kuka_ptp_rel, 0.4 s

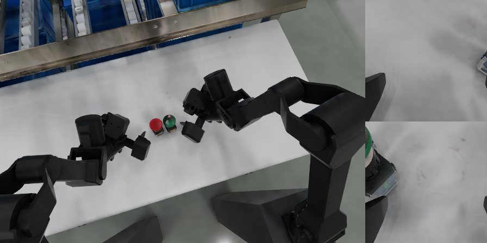R joints 13 127 48 22 -21 -30, 383 -95 46, 42 46 -78, 75 -66 1, 86. L joints -13 128 41 37 20 21, 381 96 43, 52 -47 -72, -66 -75 1, 86. Camera 148 4 746, 28 -9 -95, -28 -96 1

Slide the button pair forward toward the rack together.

R: PTP_REL {A1 -0.48, A2 2.56, A3 -4.40, A4 11.99, A5 0.44, A6 6.93}
